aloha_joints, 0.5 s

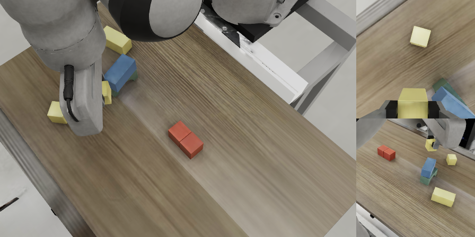R joints 8 7 -4 -157 10 161 74, 380 24 93, -6 5 -100, -57 -82 -1, 28. Camera 470 323 558, -29 -34 -90, -75 66 -1
[0.147, 0.124, -0.074, -2.741, 0.176, 2.803, 1.299, 0.36]

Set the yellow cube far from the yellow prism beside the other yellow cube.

[0.102, 0.331, -0.079, -2.599, 0.279, 2.876, 1.359, 0.30]
